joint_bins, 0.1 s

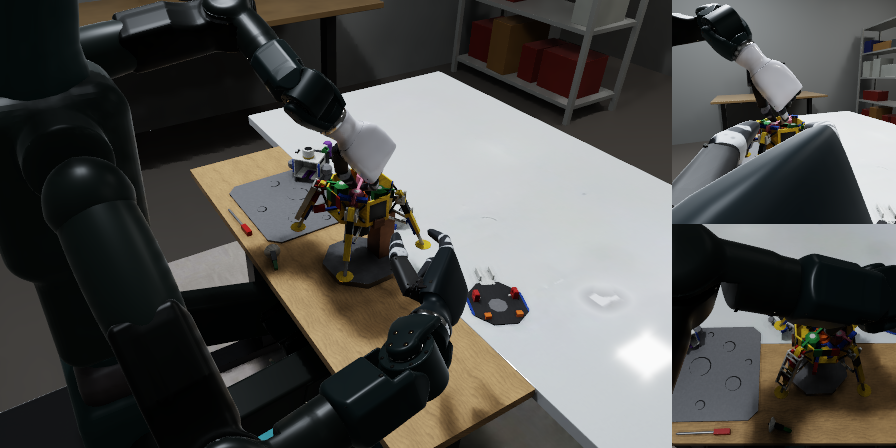R joints -8 -55 -4 -3 34 -6 34, 400 -297 261, 31 94 16, 95 -31 -2, 43, tips -28 48 215, -21 106 209, -28 67 143, -46 80 131, -69 90 130. L joints -105 7 -96 10 16 23 -55, 460 -59 196, 17 34 -92, 74 -67 -11, 4, tips 10 82 216, 3 109 212, 16 74 153, 34 84 140, 58 94 142. Camera -34 -789 747, 42 69 -58, 85 -52 -1

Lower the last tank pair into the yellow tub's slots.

128 128 128 128 128 128 128 130 128 128 128 128 128 128 128 128 128 128 128 128 128 128 128 129 128 127 127 129 129 128 0 128 128 128 128 128 128 128 128 128 128 128 128 128 128 128
